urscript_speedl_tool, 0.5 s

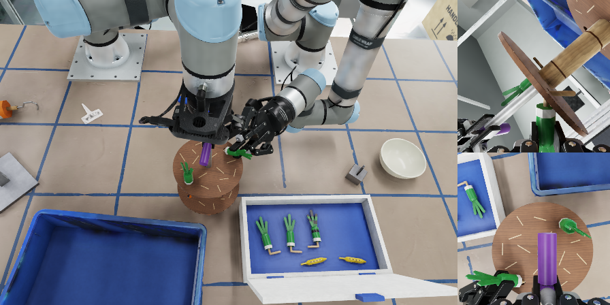R -10 510 320, 0 100 0, -99 0 16, 15. L 53 580 341, -68 -1 -73, 47 75 -46, 18. Camera 813, 5 86 50, 100 -6 0

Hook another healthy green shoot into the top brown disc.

speedl(in_tool([0.000, 0.000, 0.000, 0.00, 0.00, 0.00]), a=5) # right
rq_move(255) # right
speedl(in_tool([0.005, -0.011, 0.000, 0.00, 0.01, 0.39]), a=5) # left
rq_move(255) # left
